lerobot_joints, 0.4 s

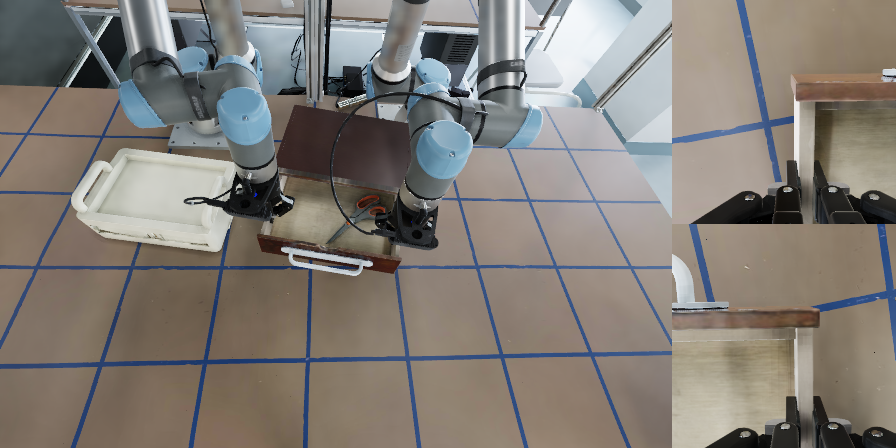R joints 105 -79 102 -114 -91 26, 495 -103 179, -1 0 -100, -18 -98 1, 10. L joints -95 -103 -99 -67 90 6, 551 199 175, -1 0 -100, -18 -98 0, 10. Camera 876 8 809, -50 7 -86, 3 100 6
{"right_j1.pos": 105.4, "right_j2.pos": -79.3, "right_j3.pos": 101.7, "right_j4.pos": -113.6, "right_j5.pos": -90.8, "right_j6.pos": 26.5, "right_grip.pos": 12, "left_j1.pos": -94.5, "left_j2.pos": -103.2, "left_j3.pos": -99.0, "left_j4.pos": -67.3, "left_j5.pos": 90.4, "left_j6.pos": 5.5, "left_grip.pos": 12}

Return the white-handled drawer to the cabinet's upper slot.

{"right_j1.pos": 109.1, "right_j2.pos": -86.8, "right_j3.pos": 111.3, "right_j4.pos": -115.7, "right_j5.pos": -90.8, "right_j6.pos": 30.2, "right_grip.pos": 0, "left_j1.pos": -93.6, "left_j2.pos": -93.1, "left_j3.pos": -111.3, "left_j4.pos": -64.8, "left_j5.pos": 90.3, "left_j6.pos": 6.6, "left_grip.pos": 0}
